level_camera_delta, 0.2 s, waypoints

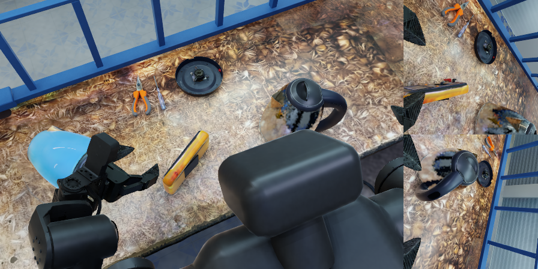R 452 690 486, -53 60 60, 73 -4 68, 95. L -138 800 376, 44 61 66, 82 3 -57, 71. Camera 951, 0 88 48, 100 0 0

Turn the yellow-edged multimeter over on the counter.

L543530478493499503499
